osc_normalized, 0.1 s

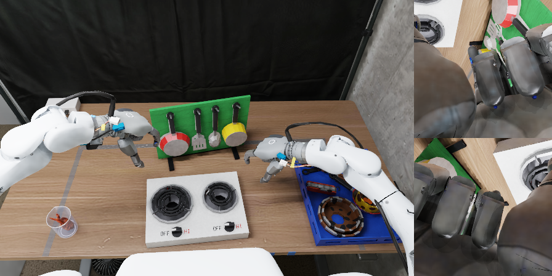R 499 -189 176, 8 6 -100, -88 -46 -9, 68, tips -72 -123 234, -69 -205 234, -30 -144 134, -9 -147 130, 10 -154 122. L 470 155 316, 2 1 -100, 90 -44 1, 67, tips -70 130 226, -69 209 226, -30 153 127, -9 155 123, 10 161 115. Camera -88 3 1013, 66 -3 -75, -4 -100 0

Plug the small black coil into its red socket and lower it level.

[0.000, 0.000, 0.000, 0.000, 0.000, 0.000, -0.48, 0.000, 0.000, 0.000, 0.000, 0.000, 0.000, 0.000, 0.000, 0.000, 0.000, 0.000, 0.000, 0.000, 0.000, 0.000, 0.043, 0.100, -0.095, 0.011, -0.005, 0.035, -0.47, 0.000, 0.000, 0.000, 0.000, 0.000, 0.000, 0.000, 0.000, 0.000, 0.000, 0.000, 0.000, 0.000, 0.000, 0.000]
